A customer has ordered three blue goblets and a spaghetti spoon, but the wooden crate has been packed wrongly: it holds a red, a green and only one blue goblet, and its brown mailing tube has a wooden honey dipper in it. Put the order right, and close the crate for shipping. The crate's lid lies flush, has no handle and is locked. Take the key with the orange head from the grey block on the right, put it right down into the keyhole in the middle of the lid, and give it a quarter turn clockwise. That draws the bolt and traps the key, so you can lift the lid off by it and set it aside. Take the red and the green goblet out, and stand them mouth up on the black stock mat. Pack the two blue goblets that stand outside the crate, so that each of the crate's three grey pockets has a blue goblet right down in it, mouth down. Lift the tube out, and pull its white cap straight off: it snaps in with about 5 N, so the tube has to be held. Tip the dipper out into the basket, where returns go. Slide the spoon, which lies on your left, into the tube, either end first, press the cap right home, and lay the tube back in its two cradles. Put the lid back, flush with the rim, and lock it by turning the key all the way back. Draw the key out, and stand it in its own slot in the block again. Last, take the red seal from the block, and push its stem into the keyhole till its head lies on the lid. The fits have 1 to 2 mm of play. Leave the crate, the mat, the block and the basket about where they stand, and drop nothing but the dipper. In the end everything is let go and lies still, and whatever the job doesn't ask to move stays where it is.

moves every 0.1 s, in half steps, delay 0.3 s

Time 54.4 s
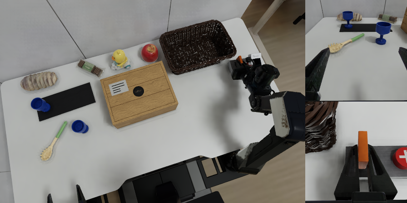C575 R594703353488542590599500514010 L423688225469500595595498531092

hold
hold
hold
hold
R498492499
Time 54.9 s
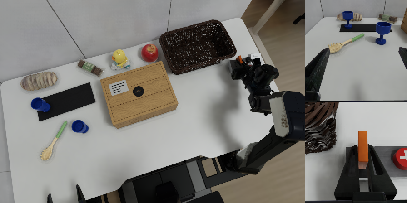C575 R594703354488542590599499514009 L423688225469500595595498531092

R499486497
R499474497
R500460500
R499438502504498499491
R497426501506498500491
R478416478508486501491
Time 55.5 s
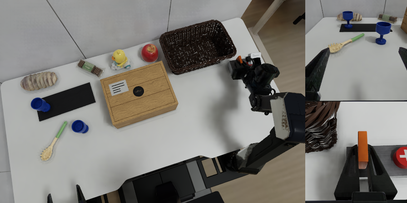C575 R594701353488545589599500513009 L423688225469500595595498531092

R456414454506474500491
R440414438507466498491
R433412434511462499491
R437424441509466499491
R447438451507472498491
